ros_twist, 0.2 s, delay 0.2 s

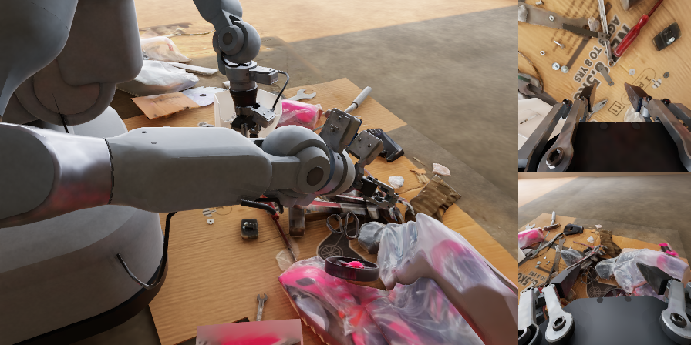R 417 -326 220, 78 24 -59, 28 -96 -2, 101. L 327 48 87, 2 -13 -99, -84 -54 6, 51. Camera -64 -801 718, 36 72 -59, 90 -44 1

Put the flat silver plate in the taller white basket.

right_twist: {linear: {x: 0.000, y: 0.000, z: 0.000}, angular: {x: 0.00, y: 0.00, z: 0.00}}
right_gripper: {position: 0.101}
left_twist: {linear: {x: -0.004, y: -0.011, z: -0.031}, angular: {x: 0.08, y: 0.05, z: 0.39}}
left_gripper: {position: 0.065}
